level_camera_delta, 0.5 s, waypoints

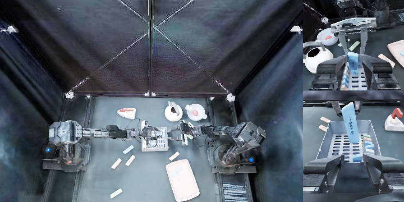R 122 1151 325, -92 39 -3, -2 2 100, 32. L 61 1093 315, 92 36 12, 6 17 -98, 20. Camera 1252, 1 90 44, 100 -1 0

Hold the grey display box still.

R492516499500498497501 L503541504499499510480
